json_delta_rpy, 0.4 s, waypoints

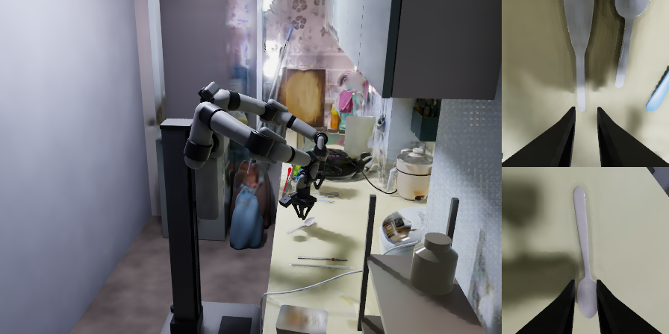R 422 -78 52, 0 0 -100, -65 76 0, 20. L 498 283 38, -2 -3 -100, -4 -100 3, 21. Base. Camera 375 -1774 882, -9 93 -34, 100 10 0

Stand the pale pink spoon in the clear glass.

{"right": {"position": {"x": -0.2, "y": -0.2, "z": 0.0}, "rotation": {"roll": -0.1, "pitch": 0.1, "yaw": 0.0}, "grip": 0.24}, "left": {"position": {"x": 4.1, "y": 18.8, "z": 55.3}, "rotation": {"roll": 1.8, "pitch": -1.7, "yaw": -1.8}, "grip": 0.24}, "base": {"forward": 0.0, "left": 0.0, "turn_left": 0.1}}
